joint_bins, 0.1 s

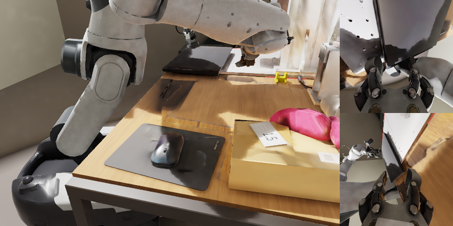R joints -60 -32 51 -81 29 -18 66, 382 -213 107, 8 88 -46, 17 -47 -87, 52. L joints 49 -18 -17 -108 -7 -8 -39, 269 198 52, 2 -62 -78, -36 -74 57, 68. Camera 96 -1024 325, 4 89 -46, 100 -6 -4

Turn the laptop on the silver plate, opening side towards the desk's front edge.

121 134 128 115 125 137 116 138 129 129 129 125 128 132 131 141
